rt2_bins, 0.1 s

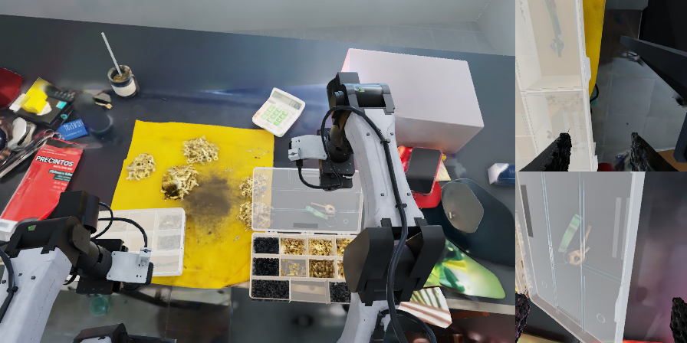R 411 -178 175, 5 0 -100, 100 6 5, 91. L 148 250 101, -1 -10 -100, -100 -8 1, 40. Camera 42 -37 800, 49 2 -87, 9 -100 2

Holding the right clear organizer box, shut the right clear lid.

0 128 128 128 128 128 128 9 128 116 129 122 127 127 145
